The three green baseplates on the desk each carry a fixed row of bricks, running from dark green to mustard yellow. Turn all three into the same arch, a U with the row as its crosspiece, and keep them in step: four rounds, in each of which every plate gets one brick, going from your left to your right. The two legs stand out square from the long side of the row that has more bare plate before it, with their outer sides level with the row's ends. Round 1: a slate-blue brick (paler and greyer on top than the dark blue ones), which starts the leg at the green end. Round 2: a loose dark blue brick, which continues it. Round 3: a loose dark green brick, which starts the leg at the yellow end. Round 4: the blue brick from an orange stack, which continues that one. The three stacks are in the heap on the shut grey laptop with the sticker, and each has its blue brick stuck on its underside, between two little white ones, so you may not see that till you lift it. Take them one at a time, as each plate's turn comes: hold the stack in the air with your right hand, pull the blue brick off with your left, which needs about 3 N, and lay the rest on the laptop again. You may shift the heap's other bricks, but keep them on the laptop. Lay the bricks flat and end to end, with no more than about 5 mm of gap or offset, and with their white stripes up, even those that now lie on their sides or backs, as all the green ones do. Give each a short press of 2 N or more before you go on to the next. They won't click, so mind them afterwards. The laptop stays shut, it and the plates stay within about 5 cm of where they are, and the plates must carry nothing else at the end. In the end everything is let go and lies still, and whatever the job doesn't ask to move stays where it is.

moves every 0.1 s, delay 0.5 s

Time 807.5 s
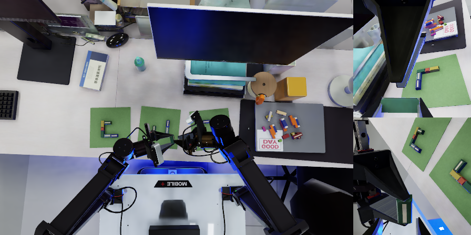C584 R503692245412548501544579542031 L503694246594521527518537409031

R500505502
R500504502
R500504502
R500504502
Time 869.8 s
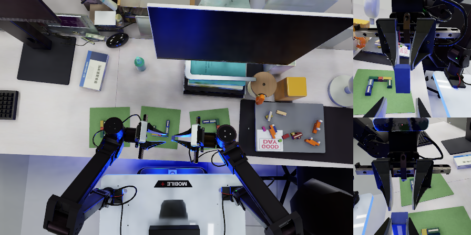C584 R502691247402517506509518598014 L492695247600505493494480402027

R487532512526489466490 L450518498481465517500
R489531509524485465490 L450518498481465517500
R491530507522482465490 L450518497480465517500
R492528507520479466490 L450516497479465517500
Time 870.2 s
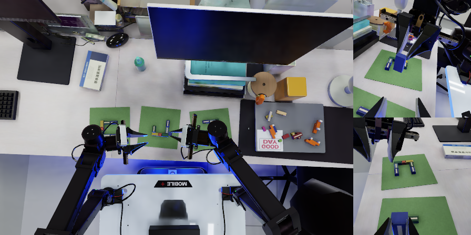C584 R497702252409539514511490599014 L473697246596518522527471408027

R493527506518477466490 L449515496479466517500
R493526506517475466490 L448516496479466517500
R494526504515473467490 L445516494479466518500
R495525505513472467490 L443515494479466519500
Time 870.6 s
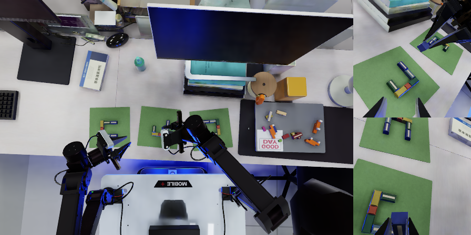C584 R491712257429568518484460590014 L454702245572545553568465436027

R496525505511471468490 L437515492478466519500
R496525505510470468490 L433516491478467519500
R496527504508469468490 L443513491483475515500
R496528504507468468490 L455509492488482511500
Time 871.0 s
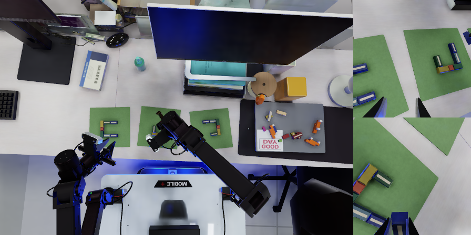C584 R485720260455587518443456569014 L436707244535571561594473478027

R500525502504473473490 L475504495493491506500
R503521501503478478490 L489501497497496503500
R506511500501488487490 L496499498
R506504499500494493490 L497499498
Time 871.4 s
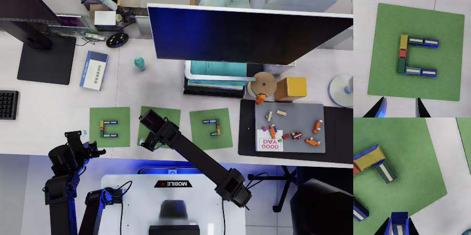C584 R481728263479596520413472541014 L417712242499587548598492515027

R505500498499498496490 L497499498
R505500498499499497490 L497499498
R506503497499499497490 L498499499
R505502498499499497490
